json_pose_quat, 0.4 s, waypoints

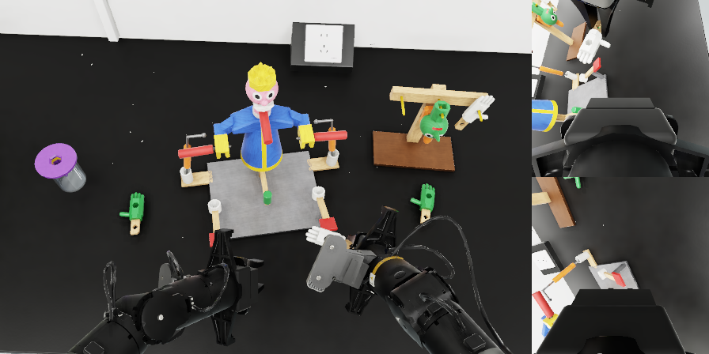R 389 -161 134, 64 10 -76, -75 32 -58, 16. L 346 0 134, 43 -59 -68, -84 1 -54, 31. Camera 135 -4 824, 49 -2 -87, -3 -100 1
{"right": {"position": [0.389, -0.161, 0.134], "rotation": [0.304, -0.559, 0.755, -0.160], "gripper": 0.016}, "left": {"position": [0.346, 0.000, 0.134], "rotation": [0.023, 0.580, -0.710, 0.398], "gripper": 0.031}}

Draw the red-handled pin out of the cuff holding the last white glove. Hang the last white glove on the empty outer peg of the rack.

{"right": {"position": [0.428, -0.162, 0.144], "rotation": [0.407, -0.440, 0.791, -0.118], "gripper": 0.000}, "left": {"position": [0.405, 0.029, 0.154], "rotation": [-0.128, 0.558, -0.688, 0.446], "gripper": 0.030}}
